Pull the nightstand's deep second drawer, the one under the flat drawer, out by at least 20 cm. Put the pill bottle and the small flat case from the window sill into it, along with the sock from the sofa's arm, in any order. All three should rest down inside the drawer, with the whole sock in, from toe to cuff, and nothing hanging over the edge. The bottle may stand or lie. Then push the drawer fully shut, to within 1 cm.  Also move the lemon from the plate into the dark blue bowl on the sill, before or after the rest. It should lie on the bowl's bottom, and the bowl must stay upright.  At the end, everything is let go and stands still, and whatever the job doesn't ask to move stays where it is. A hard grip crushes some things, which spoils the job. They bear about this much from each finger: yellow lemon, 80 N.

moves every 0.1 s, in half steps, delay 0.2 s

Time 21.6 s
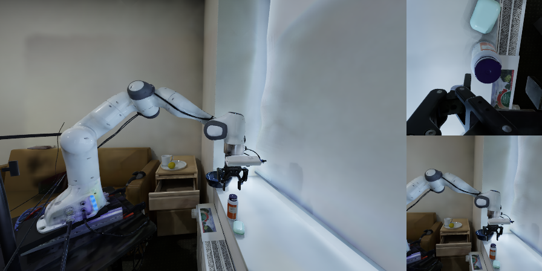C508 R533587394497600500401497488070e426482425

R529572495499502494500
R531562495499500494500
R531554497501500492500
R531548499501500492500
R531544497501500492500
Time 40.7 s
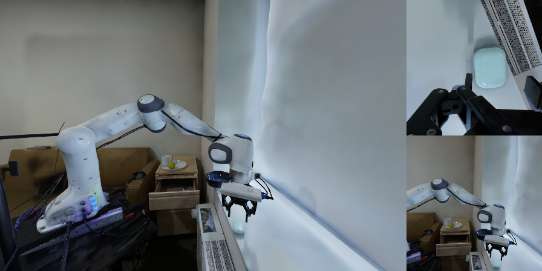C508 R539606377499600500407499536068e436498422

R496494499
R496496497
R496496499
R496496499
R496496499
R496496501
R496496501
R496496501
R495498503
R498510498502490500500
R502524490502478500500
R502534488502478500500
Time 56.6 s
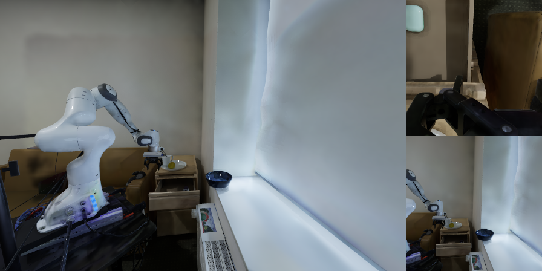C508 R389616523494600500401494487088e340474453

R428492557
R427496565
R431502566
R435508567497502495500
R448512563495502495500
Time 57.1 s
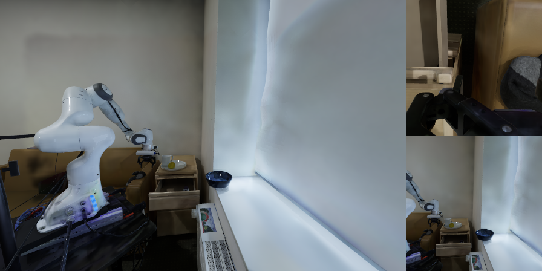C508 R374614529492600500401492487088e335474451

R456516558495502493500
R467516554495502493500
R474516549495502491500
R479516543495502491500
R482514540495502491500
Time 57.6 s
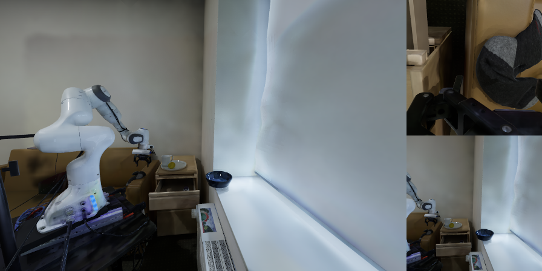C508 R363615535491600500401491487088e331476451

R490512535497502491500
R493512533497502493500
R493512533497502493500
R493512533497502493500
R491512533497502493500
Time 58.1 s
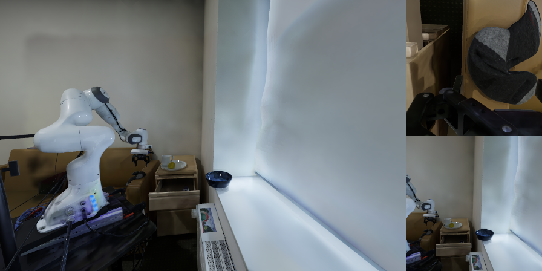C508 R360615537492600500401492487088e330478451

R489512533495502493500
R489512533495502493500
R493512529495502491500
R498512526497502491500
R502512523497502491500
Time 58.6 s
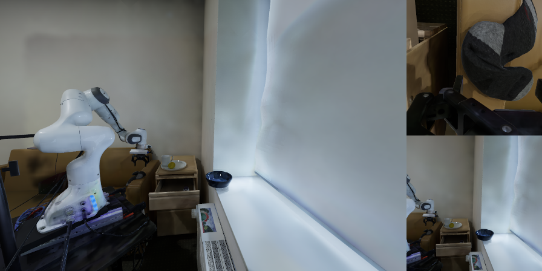C508 R357616539491600500401491487088e329479452

R504510523497502491500
R506510523497502491500
R506510523497502493500
R505510521497502493500
R505508517
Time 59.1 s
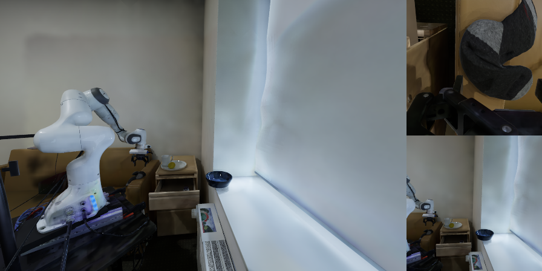C508 R357616540493600499401493488088e328480452

R504504511
R505500505
R504496501
R502494498
R500494498
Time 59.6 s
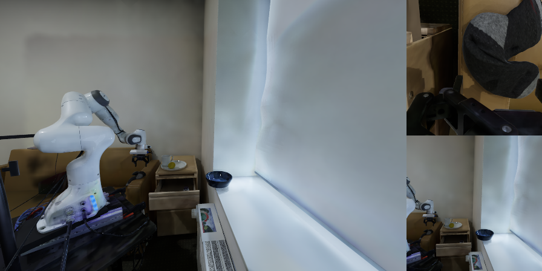C508 R358618542495600498401495488088e327483454

R497496495
R495496495
R495496495
R495496495
R495496495
R495496495
R498518500502498502492
R500540502502498502492
R502558502502498502494
R509570507
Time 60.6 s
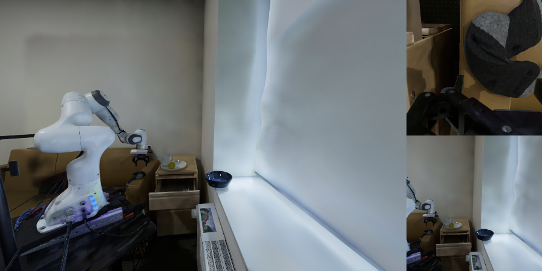C508 R357619542494600497401494488080e328484455

R514572516
R515570523507500497500
R512564526509500497500
R510558526509498497500
R510552524509498497500
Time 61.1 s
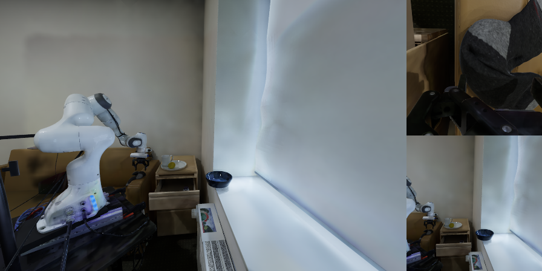C508 R357627540493600496401493489080e328487457

R511548522509498497500
R511546522508498499500
R511544522508498499500
R513540522508498499500
R513538520507500497500
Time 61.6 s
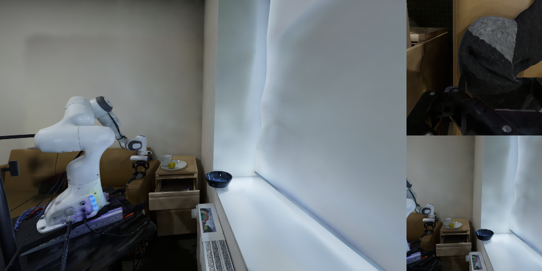C508 R357632541493600496401493488080e328491459

R513536520507500497500
R511534520507500497500
R509530520509500497500
R511528518508500499500
R511522518508500499483
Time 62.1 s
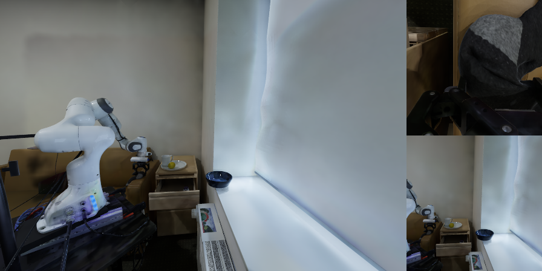C508 R357635541494600496401493488080e328493460

R511518518506500499483
R511514518507500497469
R512514516507500497480
R512512516507500497466
R512512514507500497473
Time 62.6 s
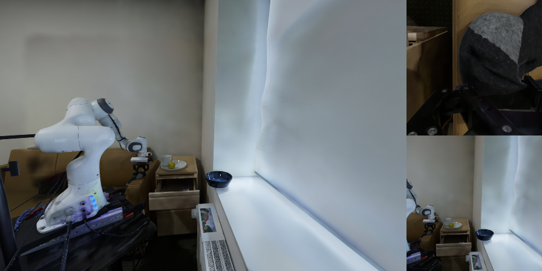C508 R357635541493600496401493489056e328493460

R510512514506500499460
R506514511506498499464
R505514509504498499473
R505516509504498499483
R505516509504498499488
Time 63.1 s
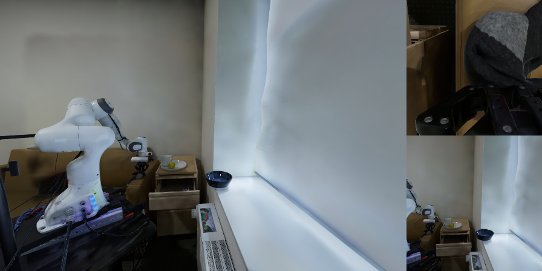C508 R358634542494600497401494489012e328493460

R505516509504498499488
R505514509504500499488
R505514507
R505514505
R505514505
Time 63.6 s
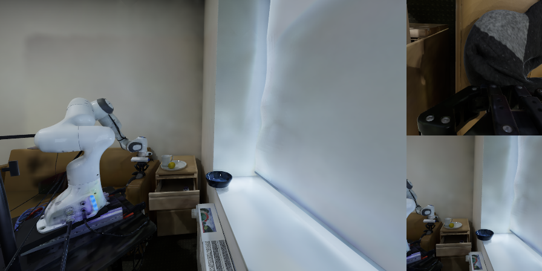C508 R358634543494600498401493488012e328493460

R505514505
R505514505
R506514503
R506514503
R506514503
R506514503
R506514503
R506514503
R506480503
R508448501
R518406489
R525366472501500496490
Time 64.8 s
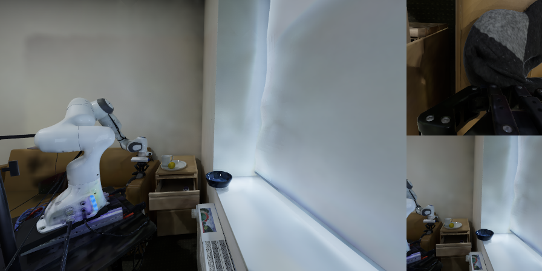C508 R358634543494600499401494488012e328491459

R538348437499500496490
R523378429
R529386405494502501490
R542406401492502501490
R558414402492502499490
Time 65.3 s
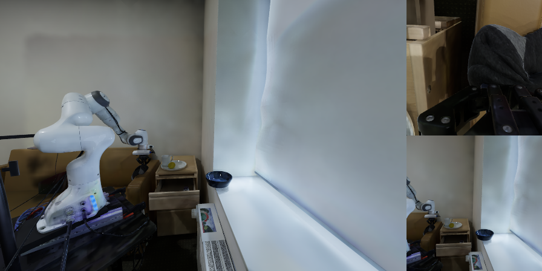C508 R366613541499600503401500487012e328480452

R568430414492502501490
R573444423493502503490
R579460436493500505490
R582472444495500505490
R584480453495500505490
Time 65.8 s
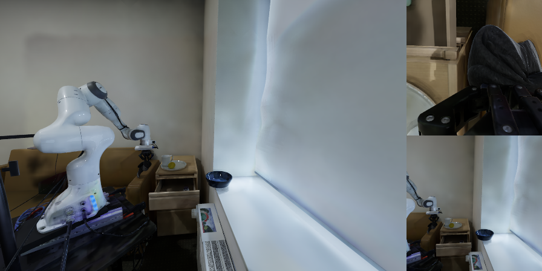C508 R380604532502600502401502488012e332472448

R587486459495500505490
R587488463495500505490
R586488467495500505490
R586490469495500505490
R585490473497498506490
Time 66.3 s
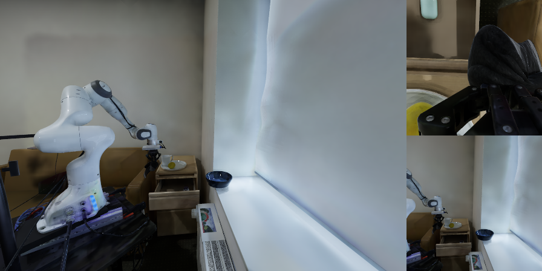C508 R397604529502600502401503488012e338471450

R585492477497498508490
R586494481497500508490
R585496485495500507490
R585498487495500505490
R585502489495500505490
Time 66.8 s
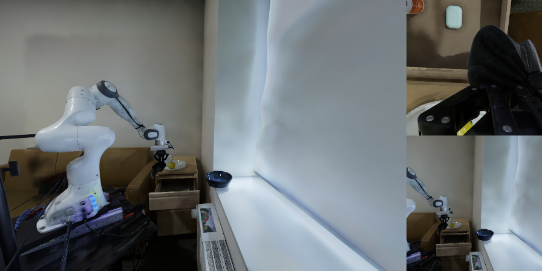C508 R416603525502600502401502488012e347472454

R585506489495500505490
R582518491495500505490
R582530491495500505490
R568552495497500506490
R555570497
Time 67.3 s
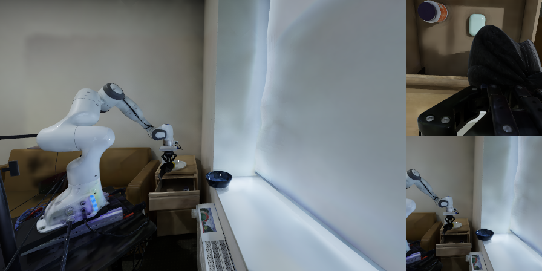C508 R432605523502600501401502488012e355475458

R533586499
R520594501
R511596506
R511596508
R511594508
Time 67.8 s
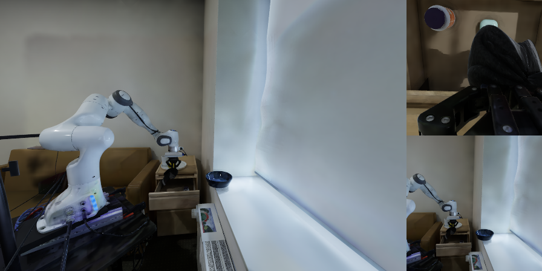C508 R438620521499600500401499488012e361485465

R513594508
R517594509
R519594509
R521590509
R520586511
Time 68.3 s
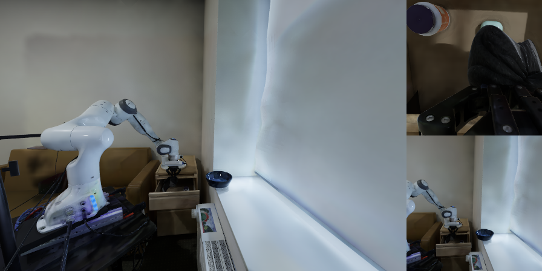C508 R438640521499600500401498488012e365498471

R520574511
R520564513
R518552513
R518544513
R518534511
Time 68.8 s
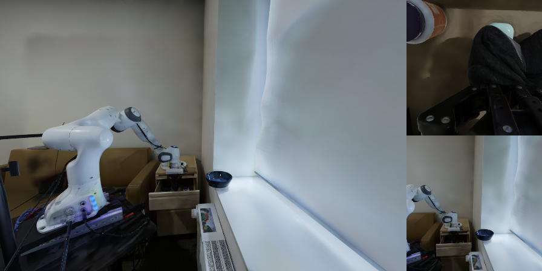C508 R439653521498600499401498488012e369508474

R517530511
R515518510
R513514510
R513514510
R511512508
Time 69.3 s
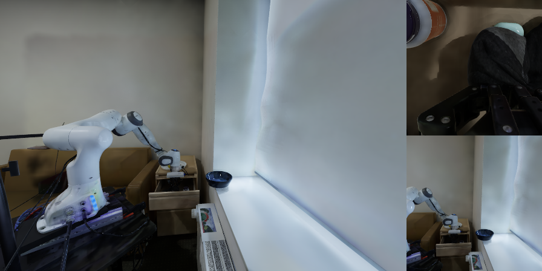C508 R440658521499600499401499488012e370513475

R511514508
R513516506
R513516506
R511512506500500498533
R511506506500500498533
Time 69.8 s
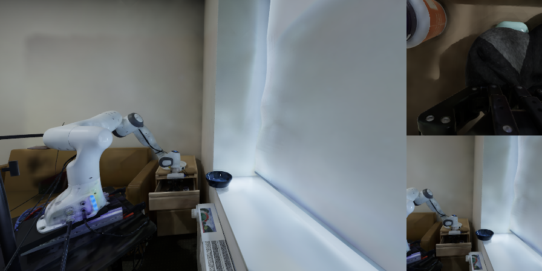C508 R441662522499600499401499488013e371516476

R509500507502500498532
R509496507502500498522
R507496505502500498513
R507496505
R504496503
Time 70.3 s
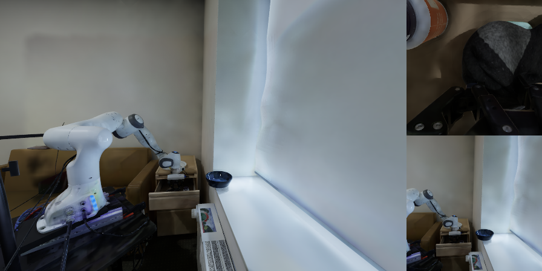C508 R442662522499600500401499488045e372517476

hold
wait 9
R499466496
R499432494
R500388488
R498350477
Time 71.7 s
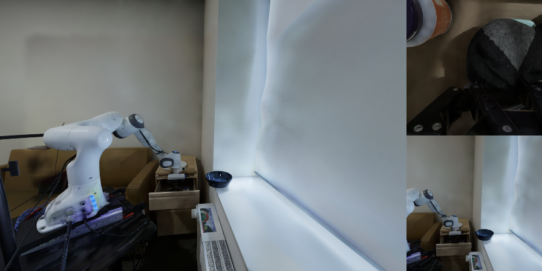C508 R443661523500600501401500488045e371514475

R490344450501500504530
R480352422503500509530
R475392393506500511527
R475426379510500512517
R477454375515500510508
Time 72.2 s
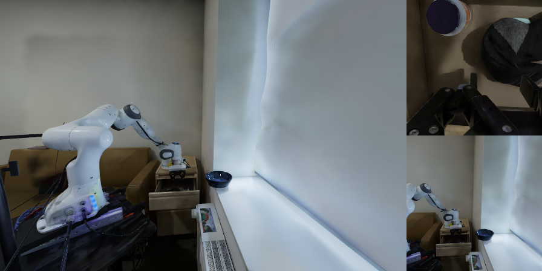C508 R446637518502600506401502488071e370498471

R483470378517500507500
R484476384519500507500
R487476391521500507500
R488474397523500508500
R489472401523500506500
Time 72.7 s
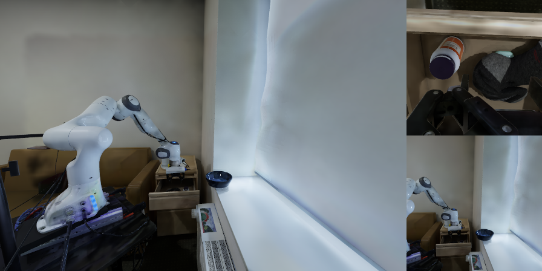C508 R446635499499599515401501488075e374486465

R491478403525500506500
R491486405527500506500
R486514425529500507500
R482538445533500509500
R484560475531498507500
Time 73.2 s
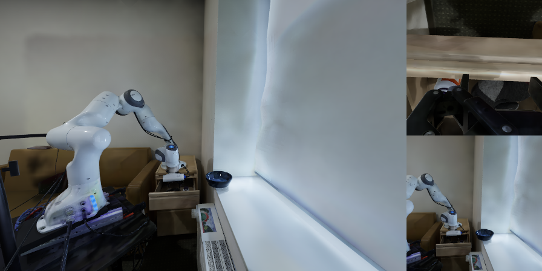C508 R447636479498595530401501489075e385481460

R487578492527498506500
R491584509521498505500
R494584523517498505500e517588543
R500566536514498502500e497578544
R503548543508498501500
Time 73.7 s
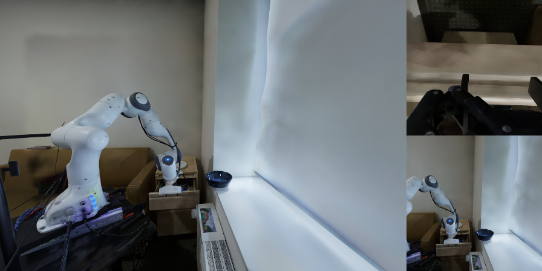C508 R444646477495590543401499489075e392486460

R503528547
R502514551
R498506564e459528528
R496504574e453526527
R495506584
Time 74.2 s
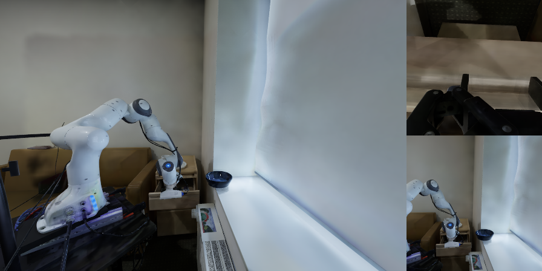C508 R444651485494588547401500487075e391493465

R491506606
R491506620
R490506626
R490506626
R490506624
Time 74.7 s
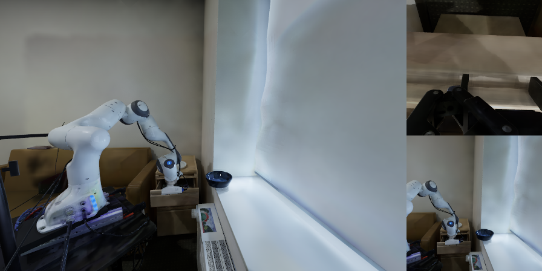C508 R442651500495588547401501488075e385496468

R491506620
R491506618
R492506616
R492506616
R493508608
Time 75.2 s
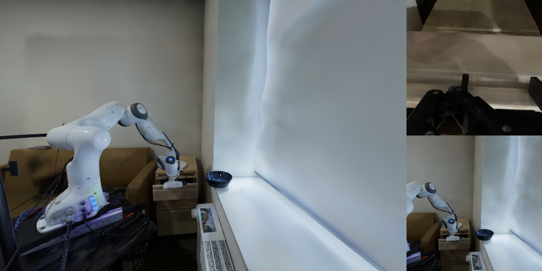C508 R440651517495588547401500488075e381499470

R494508602
R496508588
R498508577
R500508565
R501508557
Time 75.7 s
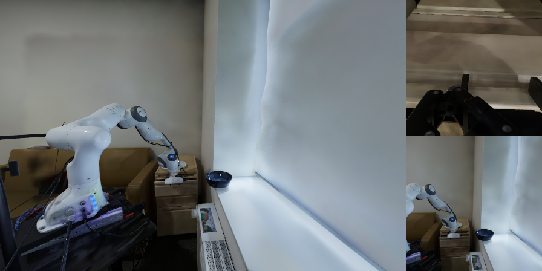C508 R438651532494588548401500488075e379503472

R500508549
R501508545
R499508542
R499508542
R500508540
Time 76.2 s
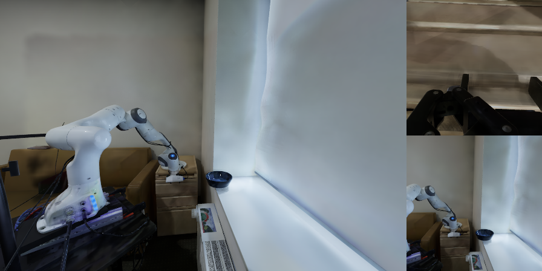C508 R437651538494588548401500488075e378506473

R500508540
R499508534
R499506534
R498504528
R499504522
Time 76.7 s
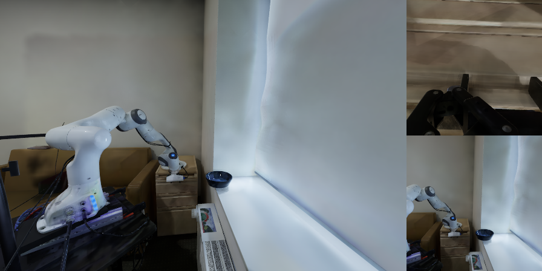C508 R438652540494588547401500488075e378507473

R497502516
R498502510
R499502504
R499502504
R499502504
R499502504
R499502504
R499502504
R499502504
R499502504
R499502504
R499502506
R499502506
R499502506
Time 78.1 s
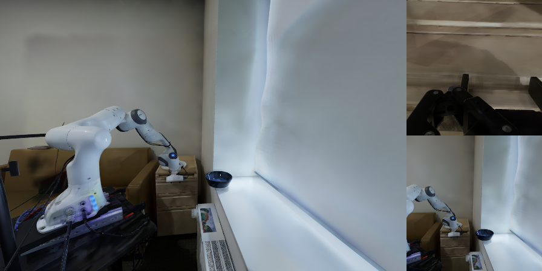C508 R438652540494588546401500489075e378507473

R499502506
R499500506
R499500506
R497498506
R497498506
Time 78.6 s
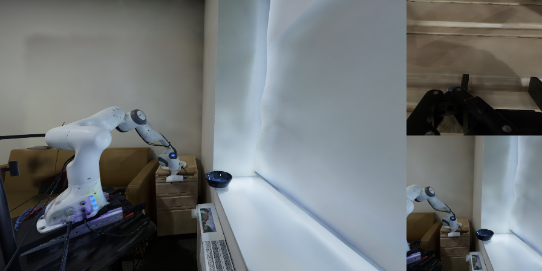C508 R438652540494589546401500489075e377508473

R497498506
R501484482502498500513
R502470460502498500513
R501436443496486497510
R497404429491476493500
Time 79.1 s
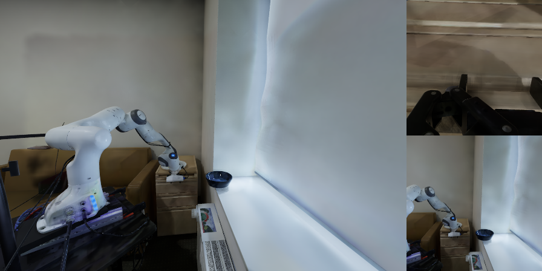C508 R438652540494588546401499488088e377506473

R484378433485462490500
R471362443484454487500
R459362453482450489500
R453368454482452489500
R454378458479452491500
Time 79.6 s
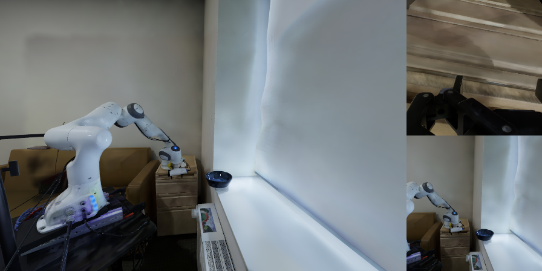C508 R440635537492592539406506468088e373496470

R455388463479452491500
R457400475479452491500
R460408486479452491500
R460422500479452491500
R461430516480452489500
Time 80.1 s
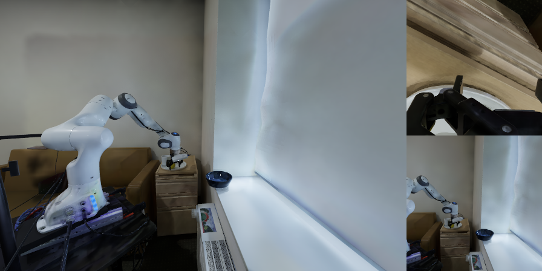C508 R435615539491597524421508439088e366484465

R466444535482454489500
R470454546483456489500
R476466549483460491500
R486478548483462491500
R495490544483468491500
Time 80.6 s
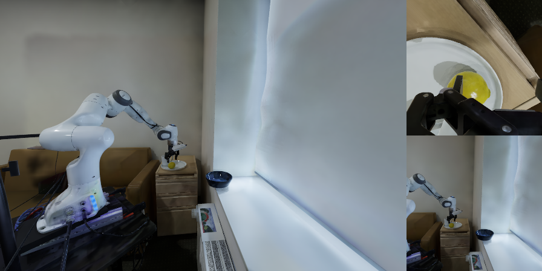C508 R427603549493599512443506418088e360482464

R500496538485472492500
R503502531487478492500
R506502525489482494500
R507502519491484494500
R510502516492486497500
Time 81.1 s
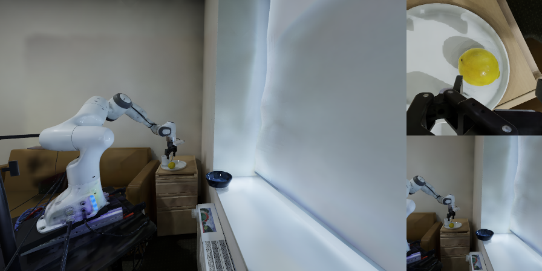C508 R423600558497600505458503409088e359487467

R511502506494492499500
R514504504494494499500
R514504504494494499500
R514504504494494501500
R514506504496496501500
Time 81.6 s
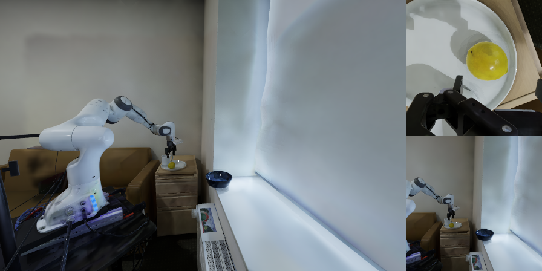C508 R422600563500600502464502407088e359491469

R514510504
R514512504
R512510500
R511508496
R511504494
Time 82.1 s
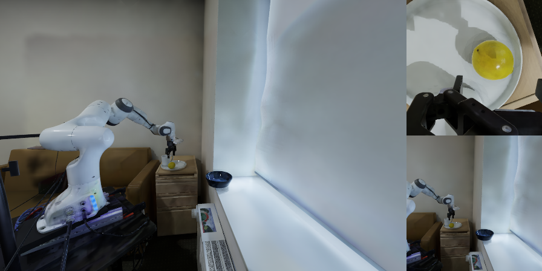C508 R422601565501600501465501406088e360494470

R511502492
R512502490
R512502490
R509502491
R505500495
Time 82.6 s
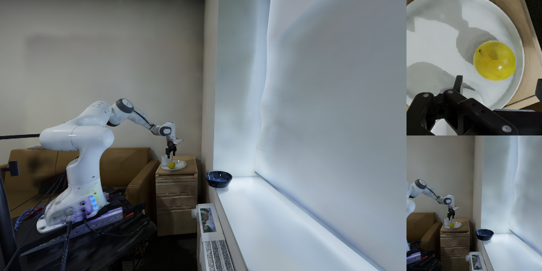C508 R423601565501600500464501407088e361495470

R498498498
R494498499
R492496499
R494496499
R496496497
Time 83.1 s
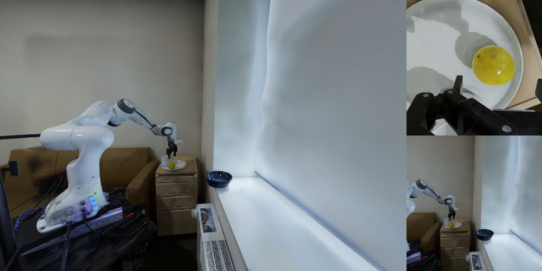C508 R424602565499600500464500407088e362495470

R499496496
R499496496
R499496496
R499498496
R499498496
R499500494
R499502494
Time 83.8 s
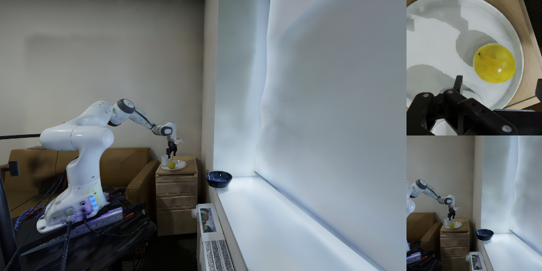C508 R424601565499600500465500406088e362495470

R499502494
R499500496
hold
hold
hold
hold
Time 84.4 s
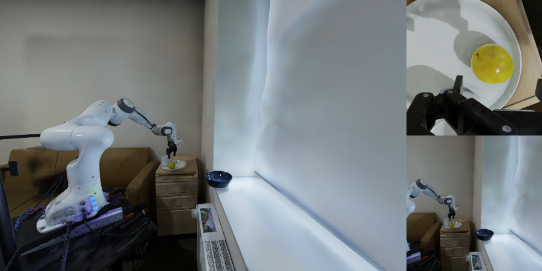C508 R424601564499600500465500406088e362494470

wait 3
R500524502500506498500
R495548503500514498500
R493566503500518498500
R494580509500522498500
R497582516503520496500
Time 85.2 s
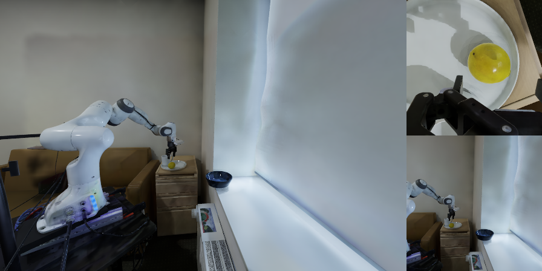C508 R422605562498600498462498408088e361495471

R501576518505516497500
R505566521505512497500
R506556523505510497500
R506548523505510497500
R508544528507508497500
